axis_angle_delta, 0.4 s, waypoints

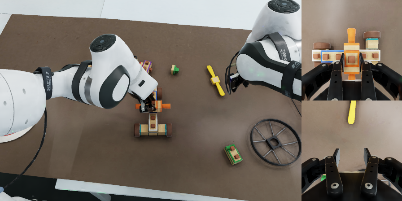R 485 -255 141, -1 0 -100, 48 -88 0, 49. L 400 49 107, 4 -34 -94, -99 -10 -1, 31. Camera -7 8 859, 49 6 -87, 10 -99 -1

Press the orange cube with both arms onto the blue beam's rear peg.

right position: 0.0 0.0 0.0; rotation: 0.27 -0.31 0.91 0.2; gripper: 4.9
left position: -0.2 0.2 -0.6; rotation: 0.87 -0.42 0.25 0.6; gripper: 0.0
